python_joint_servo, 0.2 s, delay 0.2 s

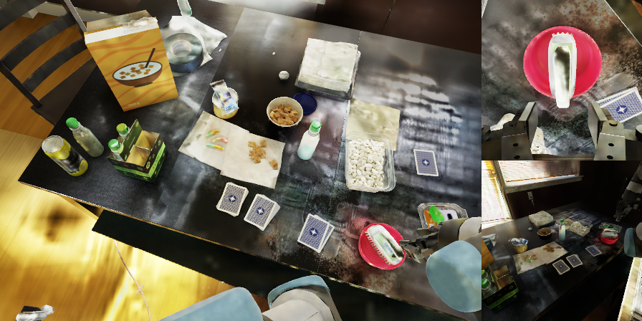R joints -250 -112 137 -112 -75 81, 284 -200 191, 23 13 -96, -48 88 0, 42. Camera 134 173 855, 45 0 -89, 0 -100 0
arm.servo_j([-4.363, -1.962, 2.388, -1.956, -1.309, 1.413])
arm.gripper.move(0.042)

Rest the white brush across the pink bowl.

finish()
